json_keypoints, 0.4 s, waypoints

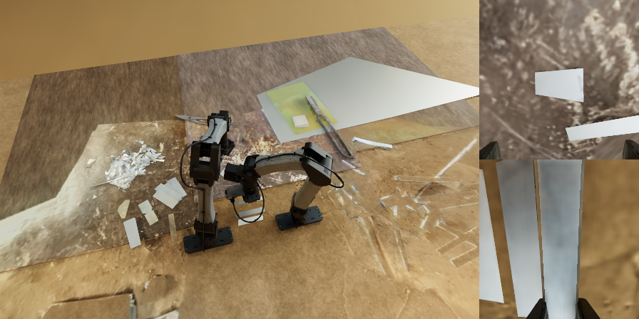R 113 -5 59, 0 -1 -100, 100 -1 0, 16. L 325 66 107, 0 0 -100, 63 -77 0, 63. Camera -450 184 1130, 58 -15 -80, -24 -97 0
{"right": {"points": [112.9, -4.2, 179.2, 94.6, -5.3, 59.2, 130.9, -5.5, 59.2]}, "left": {"points": [325.0, 66.1, 227.4, 351.7, 34.5, 107.4, 299.2, 98.4, 107.4]}}

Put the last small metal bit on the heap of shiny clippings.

{"right": {"points": [113.0, -4.0, 179.1, 97.5, -5.2, 59.1, 128.2, -5.4, 59.0]}, "left": {"points": [321.7, 60.6, 221.1, 346.4, 28.6, 100.6, 293.1, 93.2, 101.7]}}
